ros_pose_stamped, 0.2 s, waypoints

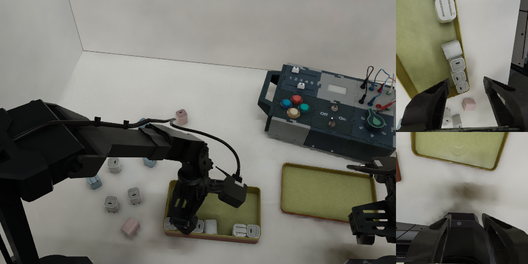R 106 -297 143, 0 0 -100, 1 -100 0, 52. L 169 66 82, -27 4 -96, -93 25 27, 58. Camera -110 44 820, 57 0 -82, 0 -100 0
right_pose: {position: {x: 0.1057, y: -0.2972, z: 0.1428}, orientation: {x: 1.000, y: 0.005, z: -0.001, w: 0.002}}
right_gripper: {position: 0.0524}
left_pose: {position: {x: 0.1693, y: 0.0662, z: 0.0819}, orientation: {x: 0.605, y: -0.784, z: -0.101, w: 0.096}}
left_gripper: {position: 0.0577}

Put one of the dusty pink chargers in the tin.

right_pose: {position: {x: 0.1057, y: -0.2971, z: 0.1428}, orientation: {x: 1.000, y: 0.004, z: -0.001, w: 0.001}}
right_gripper: {position: 0.0519}
left_pose: {position: {x: 0.1696, y: 0.1074, z: 0.0781}, orientation: {x: 0.580, y: -0.807, z: -0.084, w: 0.073}}
left_gripper: {position: 0.0567}
